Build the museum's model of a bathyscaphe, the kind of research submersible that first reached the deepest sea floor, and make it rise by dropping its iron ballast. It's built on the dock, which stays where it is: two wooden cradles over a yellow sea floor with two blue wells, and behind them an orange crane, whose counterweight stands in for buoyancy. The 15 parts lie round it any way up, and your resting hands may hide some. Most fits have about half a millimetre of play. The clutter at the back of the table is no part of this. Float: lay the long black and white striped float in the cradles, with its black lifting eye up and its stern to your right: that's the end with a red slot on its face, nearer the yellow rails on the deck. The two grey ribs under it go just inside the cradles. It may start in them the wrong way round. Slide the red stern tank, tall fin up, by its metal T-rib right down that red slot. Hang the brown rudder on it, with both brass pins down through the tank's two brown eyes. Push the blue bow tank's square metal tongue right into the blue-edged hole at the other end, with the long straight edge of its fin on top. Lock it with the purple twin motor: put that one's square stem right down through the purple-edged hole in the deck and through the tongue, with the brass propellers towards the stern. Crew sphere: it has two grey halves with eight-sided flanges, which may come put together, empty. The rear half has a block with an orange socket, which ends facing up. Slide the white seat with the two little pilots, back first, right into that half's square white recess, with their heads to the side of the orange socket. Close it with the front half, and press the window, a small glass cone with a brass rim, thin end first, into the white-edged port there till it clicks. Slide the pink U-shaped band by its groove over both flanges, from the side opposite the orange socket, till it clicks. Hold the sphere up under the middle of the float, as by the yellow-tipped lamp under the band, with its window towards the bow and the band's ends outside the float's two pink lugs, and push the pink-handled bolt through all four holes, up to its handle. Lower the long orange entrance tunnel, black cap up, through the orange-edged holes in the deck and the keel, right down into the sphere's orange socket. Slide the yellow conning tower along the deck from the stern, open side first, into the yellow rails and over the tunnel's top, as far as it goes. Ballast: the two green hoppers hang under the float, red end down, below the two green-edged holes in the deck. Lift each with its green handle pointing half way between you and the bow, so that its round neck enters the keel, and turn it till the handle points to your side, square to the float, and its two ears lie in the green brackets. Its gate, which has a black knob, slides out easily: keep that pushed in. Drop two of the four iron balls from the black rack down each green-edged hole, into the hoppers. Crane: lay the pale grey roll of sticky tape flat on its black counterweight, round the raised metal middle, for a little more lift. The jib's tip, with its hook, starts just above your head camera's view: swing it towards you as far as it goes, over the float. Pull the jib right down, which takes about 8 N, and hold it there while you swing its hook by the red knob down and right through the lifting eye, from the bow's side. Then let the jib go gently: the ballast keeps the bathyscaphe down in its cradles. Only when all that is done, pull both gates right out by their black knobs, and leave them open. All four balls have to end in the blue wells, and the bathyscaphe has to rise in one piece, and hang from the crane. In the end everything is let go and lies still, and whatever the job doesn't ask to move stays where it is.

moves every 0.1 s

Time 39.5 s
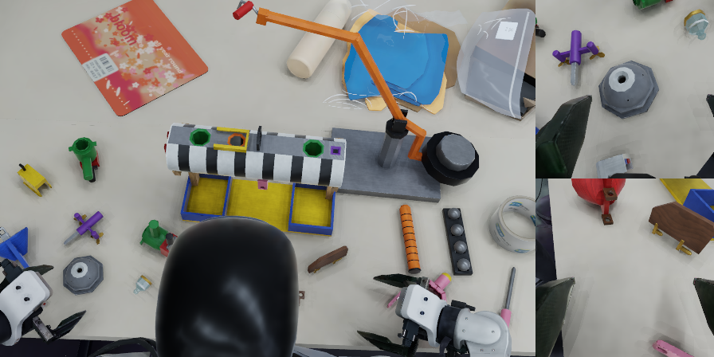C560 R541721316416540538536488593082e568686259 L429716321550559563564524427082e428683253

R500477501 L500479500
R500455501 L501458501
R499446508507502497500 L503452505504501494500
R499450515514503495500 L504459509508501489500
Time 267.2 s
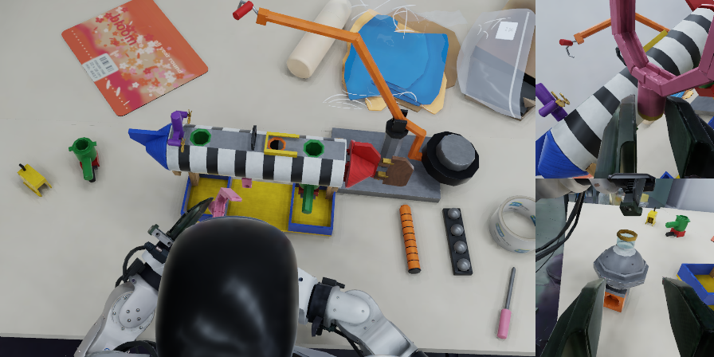C560 R491705320406512532531488594035e564694270 L488679339562474574569563465018e437699267

R496514493494502497484
R496514493493502498484
R496512494494501498484
R497511494495501498487
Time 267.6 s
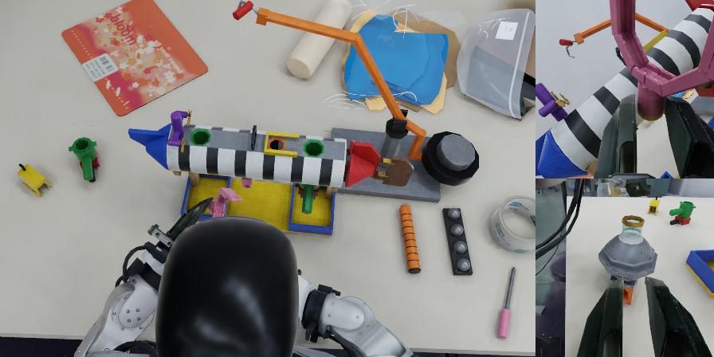C560 R490708319407515533532493594013e563695269 L488679339562474574569563465018e437699267

R497512494495501498490
R498511495495502498494
R498511494495502498500
R498508495496501498500
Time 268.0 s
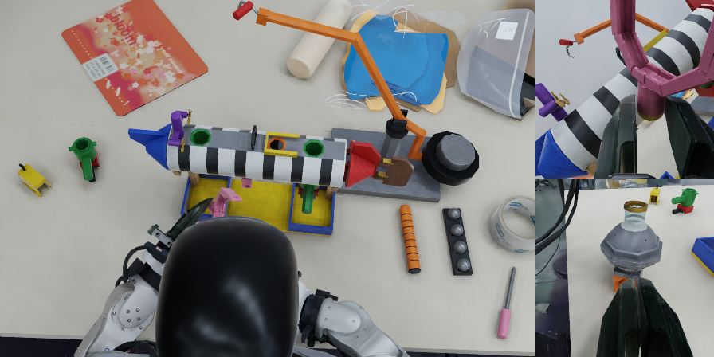C560 R489711318408519534535498594000e562695269 L488679339562474574569563465018e437699267

R498505495
R499503496
R499501497
R499501497
R499501497
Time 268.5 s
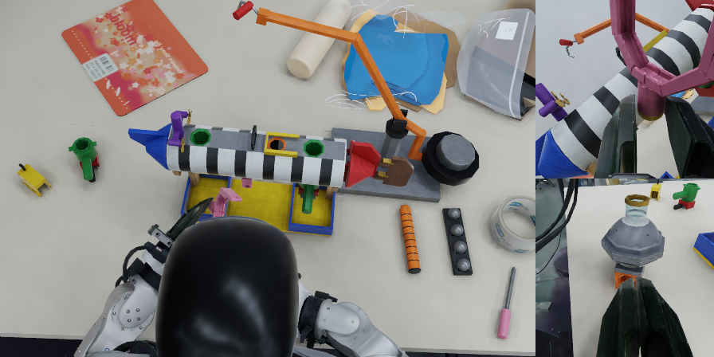C560 R489712317408520534535499594000e562695269 L488679339562474574569563465018e437699267

R499501497
R499501498
hold
hold
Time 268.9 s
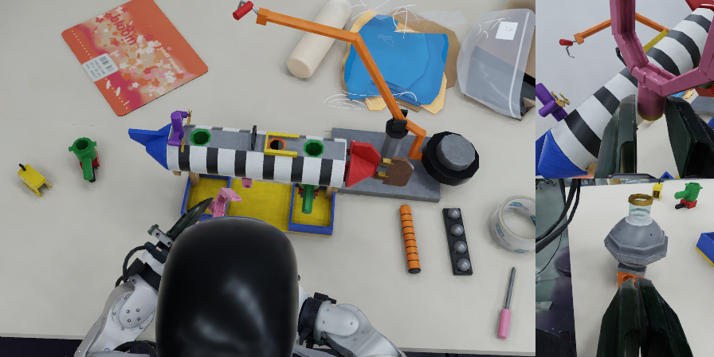C560 R489712317408520534534499594000e562695268 L488679339562474574569563465018e436698267

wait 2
L492502501499500508490
L484504502498499516490
L478506503498499520490
L476506503498498520490
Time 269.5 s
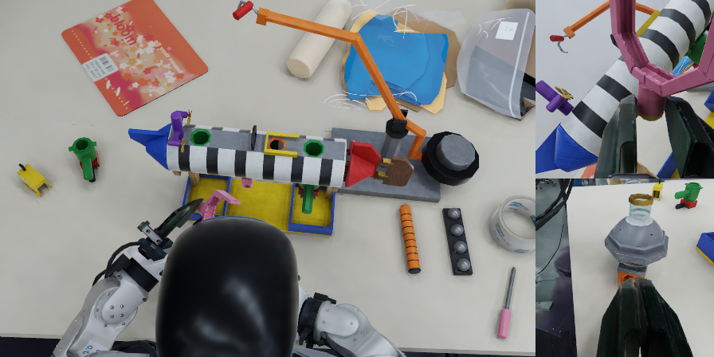C560 R489712317408520534534499594000e562695268 L483681340566487574556574463018e431694266

L476508504498498521490
L475509504498498521490
L475511504498498521490
L474514504498498521490
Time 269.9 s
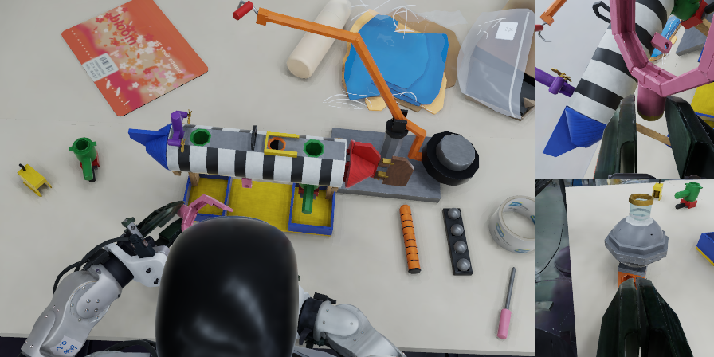C560 R489712317408520534534499594000e562695268 L476685340566504575538584462018e426687265

L474516504498498522490
L473517505498498523490
L472519505498498523490
L472520505498498522490
